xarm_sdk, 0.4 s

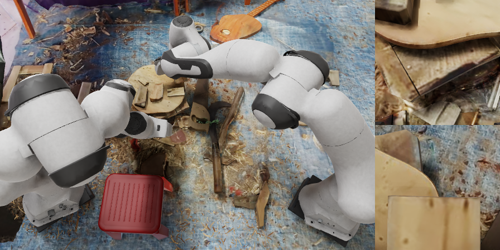R 496 75 142, -1 6 -100, 38 -92 -6, 56. L 249 185 97, 39 0 -92, -4 -100 -2, 75. Camera -234 14 1115, 45 1 -90, 5 -100 1
right.set_servo_cartesian([495.7, 74.6, 142.0, -176.6, -1.1, 22.6])
right.set_gripper_position(610)
left.set_servo_cartesian([248.6, 184.6, 97.1, -178.6, -22.7, -2.9])
left.set_gripper_position(818)

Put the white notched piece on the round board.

right.set_servo_cartesian([499.4, 99.4, 139.4, -179.2, -2.1, 21.3])
right.set_gripper_position(553)
left.set_servo_cartesian([226.5, 189.4, 78.3, -179.7, -23.4, -0.5])
left.set_gripper_position(843)
